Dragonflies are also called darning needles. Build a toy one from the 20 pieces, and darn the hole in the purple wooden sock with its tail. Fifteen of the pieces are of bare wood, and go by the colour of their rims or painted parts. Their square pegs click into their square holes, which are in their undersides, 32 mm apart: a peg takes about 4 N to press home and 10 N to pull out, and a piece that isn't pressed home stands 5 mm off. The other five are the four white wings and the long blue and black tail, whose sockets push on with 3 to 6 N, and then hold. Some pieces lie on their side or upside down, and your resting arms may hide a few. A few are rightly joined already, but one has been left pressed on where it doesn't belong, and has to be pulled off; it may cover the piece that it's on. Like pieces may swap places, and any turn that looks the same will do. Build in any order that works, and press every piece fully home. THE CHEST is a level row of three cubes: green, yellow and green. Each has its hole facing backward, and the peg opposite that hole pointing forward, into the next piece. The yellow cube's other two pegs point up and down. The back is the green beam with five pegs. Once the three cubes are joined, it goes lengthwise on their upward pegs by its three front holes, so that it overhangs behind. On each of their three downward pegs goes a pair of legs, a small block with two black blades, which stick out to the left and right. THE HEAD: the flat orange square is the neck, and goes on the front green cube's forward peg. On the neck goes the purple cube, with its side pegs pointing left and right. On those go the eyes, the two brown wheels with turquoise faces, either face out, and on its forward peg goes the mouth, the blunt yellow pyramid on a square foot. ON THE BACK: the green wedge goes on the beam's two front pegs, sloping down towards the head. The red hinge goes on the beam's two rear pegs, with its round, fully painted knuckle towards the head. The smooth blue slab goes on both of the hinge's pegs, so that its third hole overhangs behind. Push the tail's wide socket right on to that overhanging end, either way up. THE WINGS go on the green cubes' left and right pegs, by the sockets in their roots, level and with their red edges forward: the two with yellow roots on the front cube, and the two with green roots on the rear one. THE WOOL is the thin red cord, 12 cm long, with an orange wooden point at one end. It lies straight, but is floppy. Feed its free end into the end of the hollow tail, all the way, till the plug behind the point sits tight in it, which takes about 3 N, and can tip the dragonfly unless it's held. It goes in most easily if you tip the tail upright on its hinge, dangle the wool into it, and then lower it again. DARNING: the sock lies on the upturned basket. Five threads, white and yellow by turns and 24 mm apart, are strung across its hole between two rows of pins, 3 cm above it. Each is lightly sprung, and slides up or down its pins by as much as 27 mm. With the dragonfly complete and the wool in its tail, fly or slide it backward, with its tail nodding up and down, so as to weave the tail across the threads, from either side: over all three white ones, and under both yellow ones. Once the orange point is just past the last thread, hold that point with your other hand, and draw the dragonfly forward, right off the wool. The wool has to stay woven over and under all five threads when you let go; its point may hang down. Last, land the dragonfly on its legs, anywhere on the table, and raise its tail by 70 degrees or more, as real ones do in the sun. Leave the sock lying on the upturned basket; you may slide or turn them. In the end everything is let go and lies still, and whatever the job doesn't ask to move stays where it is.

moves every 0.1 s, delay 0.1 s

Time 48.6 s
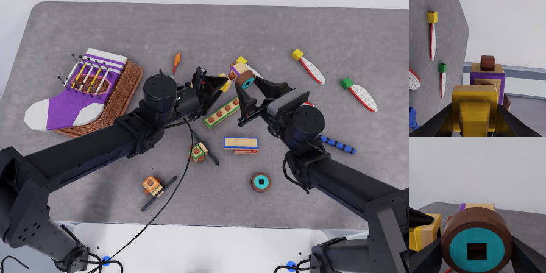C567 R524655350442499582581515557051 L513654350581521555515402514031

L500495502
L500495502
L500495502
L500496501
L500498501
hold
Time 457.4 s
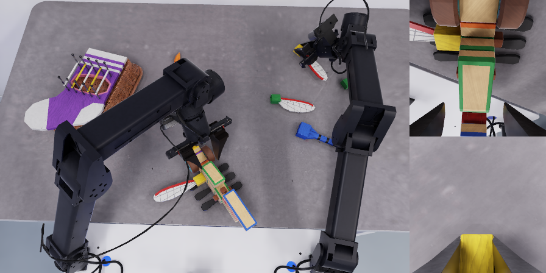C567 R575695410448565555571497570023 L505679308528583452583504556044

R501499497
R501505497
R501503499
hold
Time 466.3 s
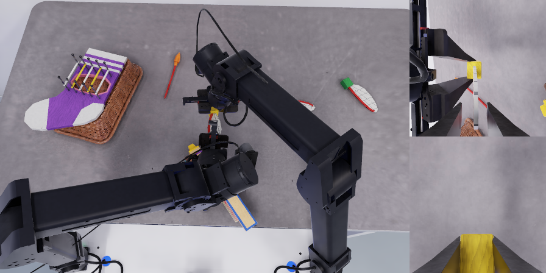C567 R505680345486597521598511513023 L508666320507556583496583444019

L502508509
L502507508
L502505505
L502506504
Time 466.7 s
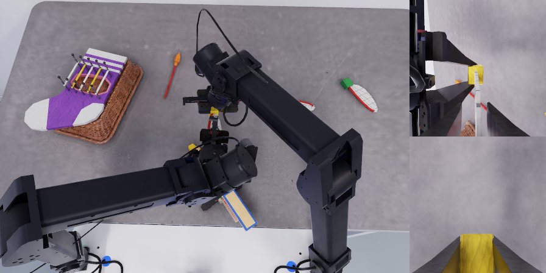C567 R505680345486597521598511513023 L508668323507556583497583444019

L502506505
L502507507500500501500
L502506505
L502504502
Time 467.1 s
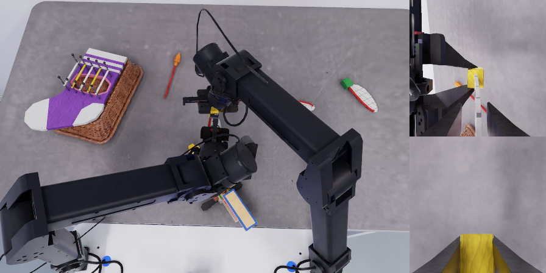C567 R505680345486597521598511513023 L508669325506556583497583444019

L501503500
L501503500500500501482
L501503500500500501482
L501502500500500501494
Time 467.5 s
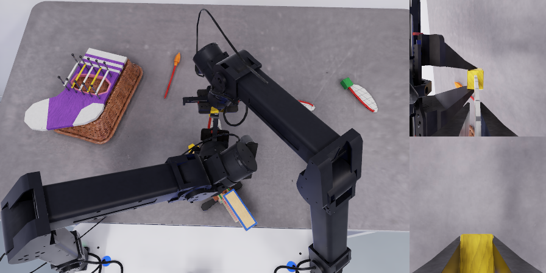C567 R505680345486597521598511513024 L508669325506556583497583444003

hold
hold
hold
hold
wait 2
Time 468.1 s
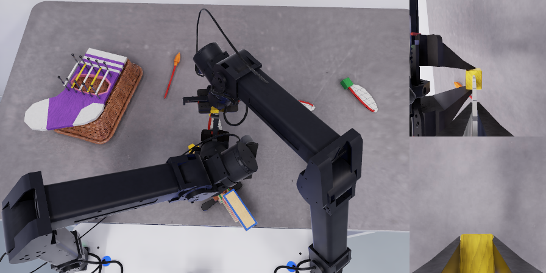C567 R505680345486597521598511513024 L508669325506556583497583444002

hold
hold
R500500499500500500515
R500500499500500500515
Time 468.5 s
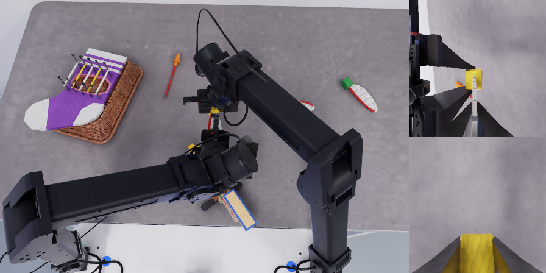C567 R505680345486597521599511513031 L508670326506556583496583444002

R500499499500500500511
hold
hold
hold
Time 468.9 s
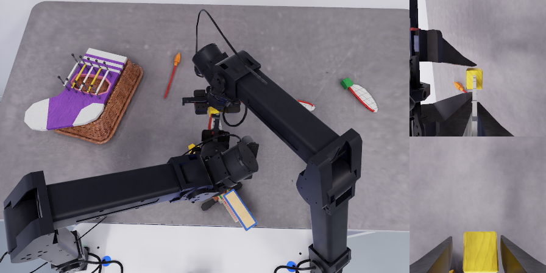C567 R505680344486597521599511512037 L508670326506556583496583444003

hold
R502493499
R504486498
R504479497
R505476496
R505479496
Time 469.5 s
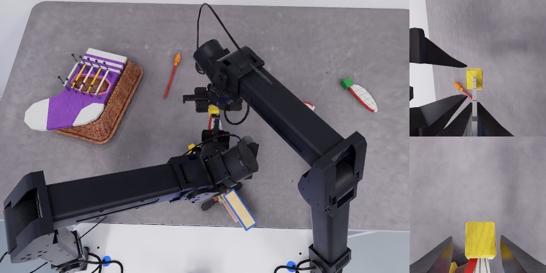C567 R506673343486597521599512512037 L508670326506556583496583444003

R505482496
R503490497 L489500500
R502495499 L480500499
R501498500500500500520 L465499500
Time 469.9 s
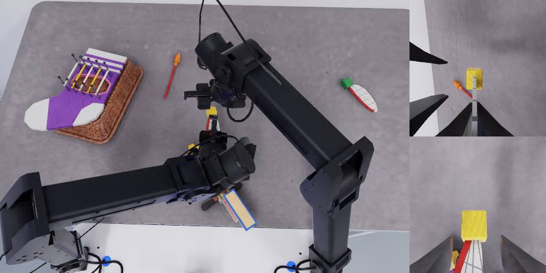C567 R506669342486597521599511512037 L505670325506556582495583444003

R501498501500500500520 L453499500
R501499501500499500510 L441498500
L435498500
R501503491499497499500 L441498500
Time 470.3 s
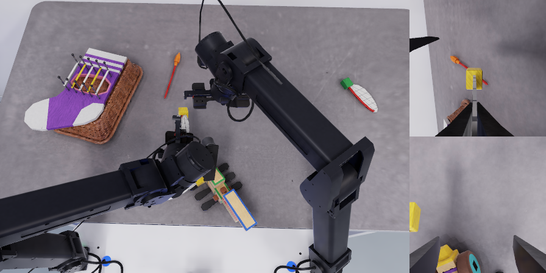C567 R507669342486597521599511513057 L478670325505556583497583444003

R502504481498494497500 L449498500
R501506464497488495500 L462499499
R502507452496484494500 L470499500
R502511440494480492500 L482499500
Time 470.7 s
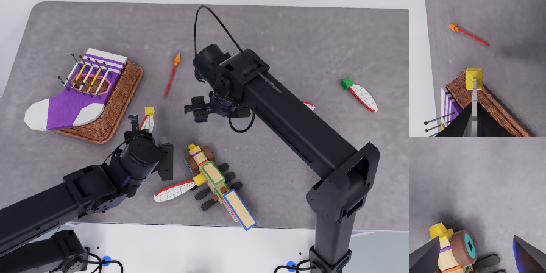C567 R507672326490599513596506527057 L463669324505556583497583444003

R501513433493478491500 L489499500
R503515438493479491500 L495499500
R505515447494482493500
R505517465496488495500
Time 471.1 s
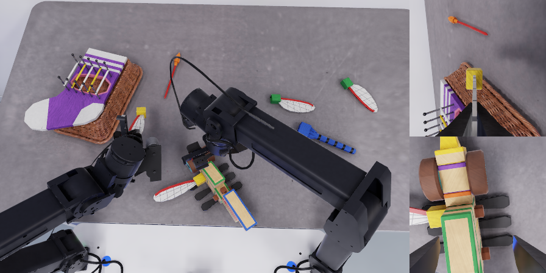C567 R508678305498600503588500548057 L461669324506556583496583444003

R503518477498492497500
R501515491500496499500
R499511498
R499505502
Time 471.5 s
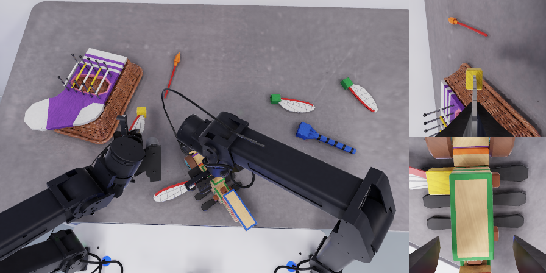C567 R508684299501600500584499554057 L461669324506556583496583444003

R499502502
hold
hold
hold
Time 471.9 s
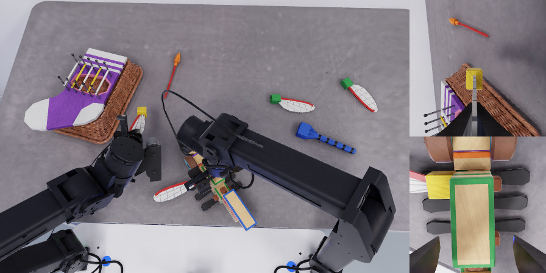C567 R508684299501600501584499554057 L461669324506556583497583444003

R500503501
R499507502
R497512503500498499500
R496516503
R498515502
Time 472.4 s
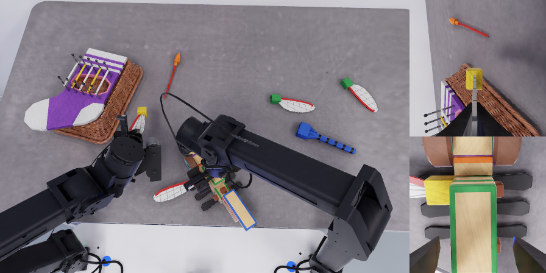C567 R507688300502600501583498555057 L461669324506556583497583444003

R499513501
R499515501
R500519501
R500518501
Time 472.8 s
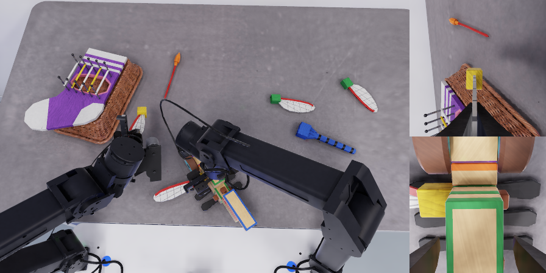C567 R507694300502600501583498556057 L461669324506556583497583444003

R499514501
R499508501
R500503501
R500501501501500500460
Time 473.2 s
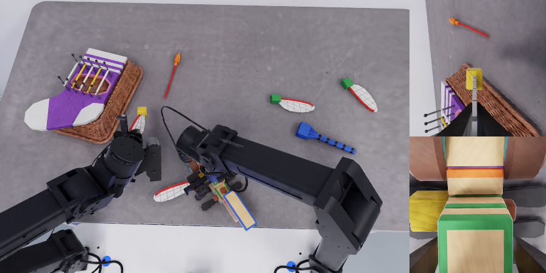C567 R507698300501600501583498556057 L461669324506556583497583444003

R501501501501500500460
R501501500500500500473
R501500500500500500485
R501500500500500500485
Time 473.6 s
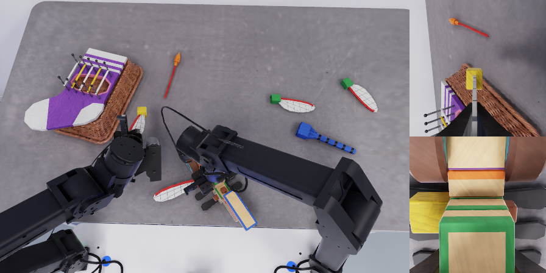C567 R507698300501600501583498556031 L461669324506556583497583444003

R501500500500500500485
R501498500
R501496500
R501490500
R501483500
R500476501
R500474501
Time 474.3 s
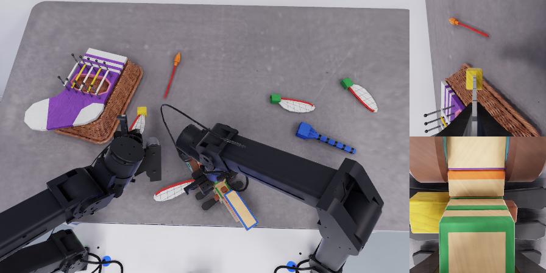C567 R507693300501600501583498556031 L461669324507556583497583444003

R500483500
R501491499
R501496500
R500496500
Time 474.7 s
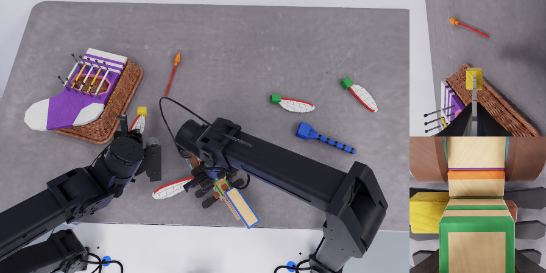C567 R507690300502600501583498556031 L461669324507556583497583444003

R499496501
R499496501
R499496501
R499496501
R499496501
R500497500
R500498500
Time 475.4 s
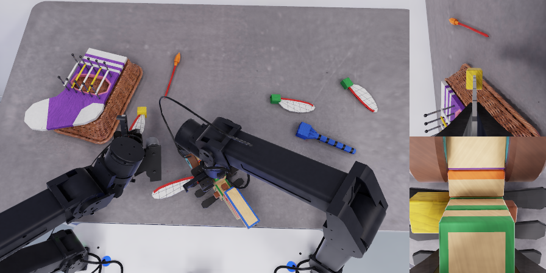C567 R507690300502600501583498556031 L461669324507556583497583444003

hold
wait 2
R500498503498504501490
R501496506497507501490
R502495510493514503490
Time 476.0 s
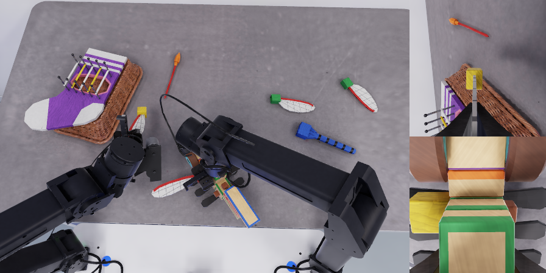C567 R507688302501600501585499553031 L461669324507556583497583444003

R502496512490518503490
R502494516487523505490
R502492517486526505490
R502491517485528506490
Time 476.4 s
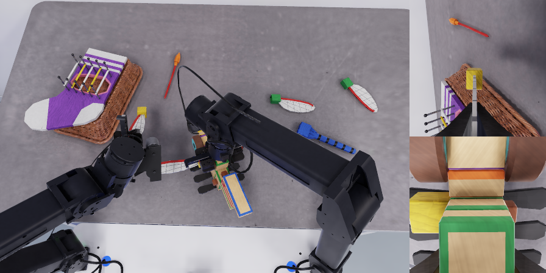C567 R509685311492599488597511523031 L461669324507556583497583444003

R502491516484528506490
R501491516484528506490
R501491516484528506490
R500491516483528507490 L502498499501499497498
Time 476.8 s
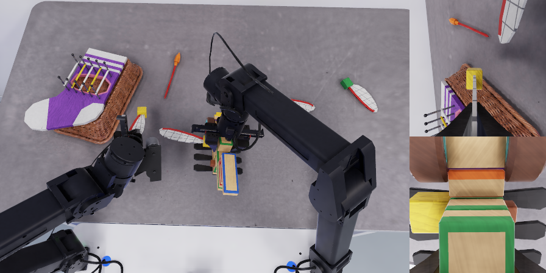C567 R510681320478595477597519486031 L461669324507556583497583444003

R500490517483529507490 L503496498501498493498
R499490517483529507490 L505492496502495485498
R498489517483529507490 L508489494503492480498
R498489517483528508490 L510486493504490475498
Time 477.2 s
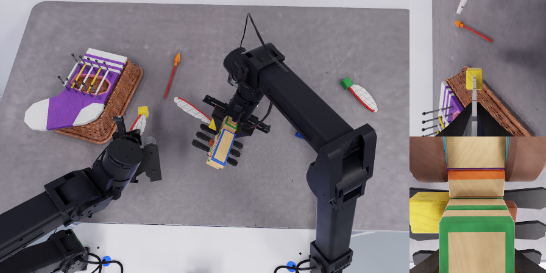C567 R512678328464589473586521453031 L463667323511553584512583446003

R498489517483528508490 L509484492504488471498
R498489518483529508490 L509483492504488469498
R498488519483529508490 L510483493505487469498
R497488520483529509490 L512485494504487469498
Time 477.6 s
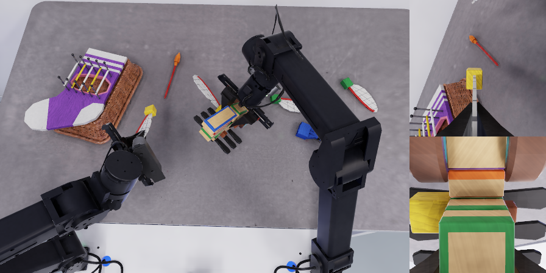C567 R514674338447581475559514420031 L468660319517542589552573455003

R497488521484529510490 L513485495504487469498
R496487522484529510490 L515488496503488468498
R496487522484529510490 L516489496503489468498
R497486522484529510490 L518491496502490468498
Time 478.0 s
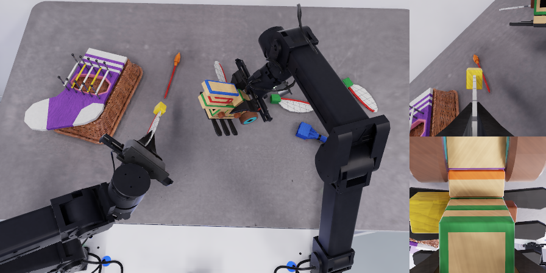C567 R515671346435574484530505405031 L474656318520534592578552464003

R498485523484529510490 L520493496502490467498
R497483523485529511490 L522496497501491467498
R497483524485528511490 L523497497500492467498
R497483521486525510490 L525499498500493467498
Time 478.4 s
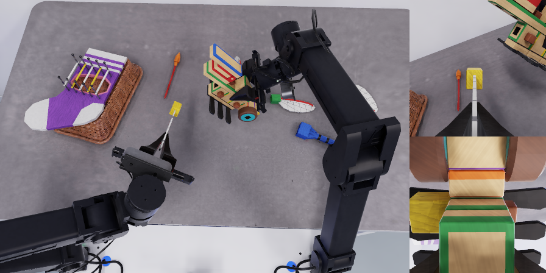C567 R517668356425567500489487401031 L485655316523524594596512473003

R497485518488522510490 L527500498500493466498
R497487514491517509490 L529500499499494466498
R496488512493513508490 L529500499499494466498
R496490507495508507490 L529501500500494467498
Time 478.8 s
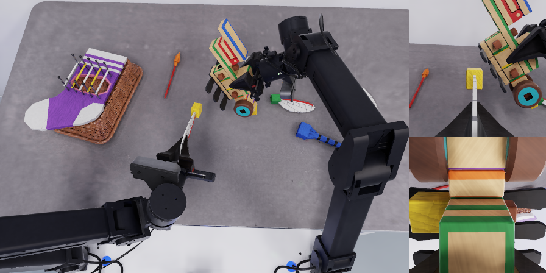C567 R518665361423563510469477408031 L496655315526516595594472480003

R496491504496505506490 L529501500500494467498
R497493502498503505490 L528504511500494472498
R497494500499501505490 L526507521499495478498
R496494500500499504490 L518509526499497488498
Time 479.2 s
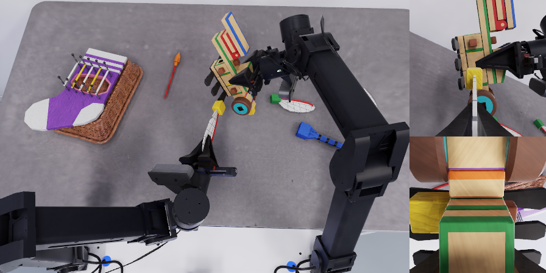C567 R518665362423563512465474410031 L506657319524509597582444485003

R496495500500499504490 L512509526500499495498
R496495499500499504490 L508508519
R496496499500499504490 L506507512
R496496499500499504490 L504504505
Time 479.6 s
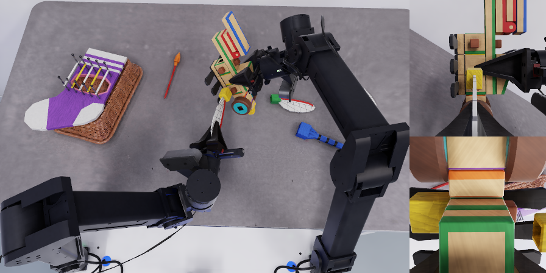C567 R518665362423563512465474410031 L509659327523508597578439487003

R496495500500499504490 L502504502
R496494499500499504490 L501504500499500503498
R496494499500499504490 L501504500499500503498
R496494499500499504490 L500504500499500503498
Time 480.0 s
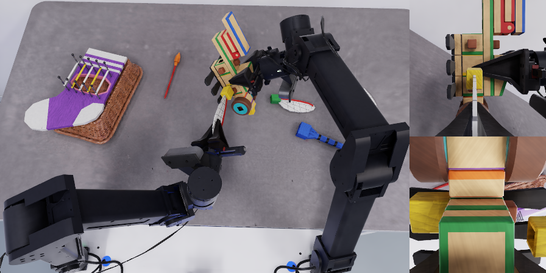C567 R518665362423563512465474410031 L509659328523508597578439487003

R496494499500499504490 L500504500
R496494499500499504490 L500504500
R496495499500498504490 L500503500
R498497500500499503490 L500503500
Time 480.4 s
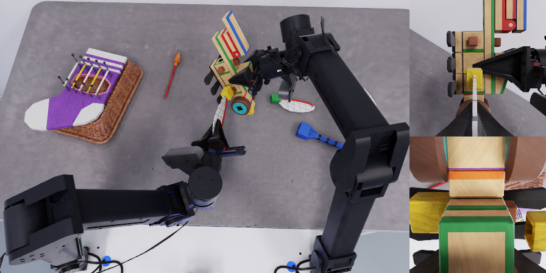C567 R518664361421561512466473410031 L509659328523508597579440487003

R499498500 L500503500
L500503500
L500503500
L500502500
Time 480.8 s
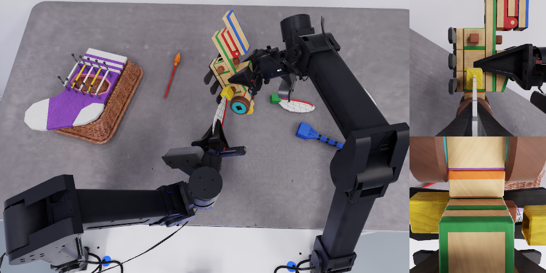C567 R518663361421560512466473410031 L509659328523509597579440487003

hold
hold
hold
hold
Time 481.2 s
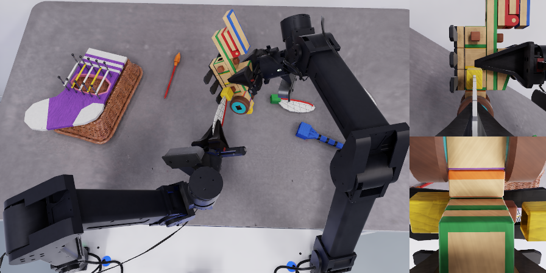C567 R517663361421560512466473410031 L509660328523509597579441487003

hold
L501502500
L502502500
L505503500
L506504499
L504503499
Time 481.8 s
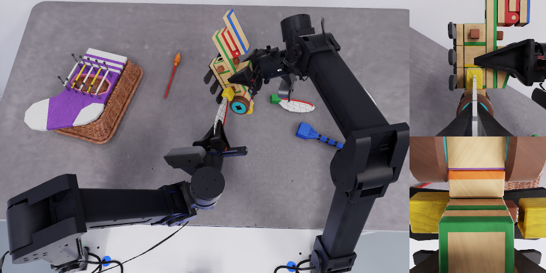C567 R517663361420560512466473410031 L511661328523509597580441487003

L502501499
hold
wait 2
L500500500499500499498
L500499500498500499498
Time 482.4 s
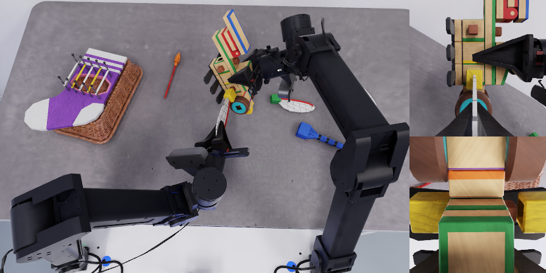C567 R517663361420560512466473410031 L511661328523510597580441487003

L500500501
L500499502
L500500503
L501501504
